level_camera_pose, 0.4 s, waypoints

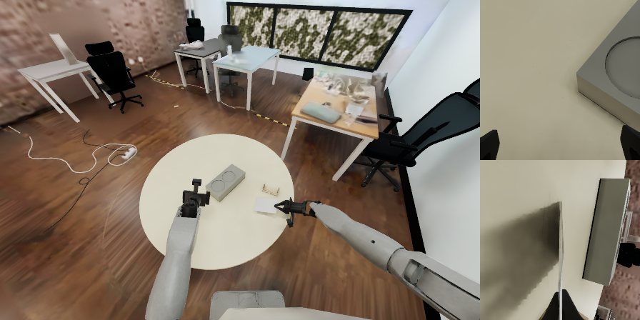R 216 832 387, -85 45 29, -42 -89 15, 2. L -225 760 427, -8 64 76, 99 14 -1, 89. Base. Camera 893, 1 75 66, 100 -1 0
R554708347415545529458411515002 L444690357492564576599514499089 B500500500

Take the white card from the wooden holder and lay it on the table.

R554707348416545529458411515000
